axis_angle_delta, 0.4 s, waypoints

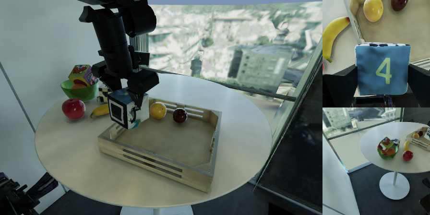R 408 -85 142, 18 -1 -98, -9 -100 0, 67. Camera 155 -357 322, 73 48 -49, 56 -83 2

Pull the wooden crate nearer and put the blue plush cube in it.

position: 2.0 -4.8 -5.0; rotation: 0.04 0.02 1.00 5.8; gripper: 6.2
